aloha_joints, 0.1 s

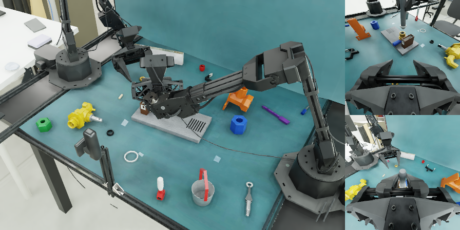R joints 24 27 5 -82 68 120, -16 58 166, 76 58 -28, 61 -79 0, 20. L joints 59 5 62 -78 66 154, 77 208 68, -47 -76 -46, -85 53 0, 68. Camera -682 -439 796, 61 40 -69, 55 -84 0
[1.025, 0.088, 1.075, -1.357, 1.154, 2.690, 1.00, 0.411, 0.474, 0.092, -1.438, 1.183, 2.101, 0.29]

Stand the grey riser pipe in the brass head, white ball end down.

[1.034, 0.087, 1.089, -1.367, 1.168, 2.696, 1.00, 0.406, 0.470, 0.094, -1.457, 1.183, 2.114, 0.00]
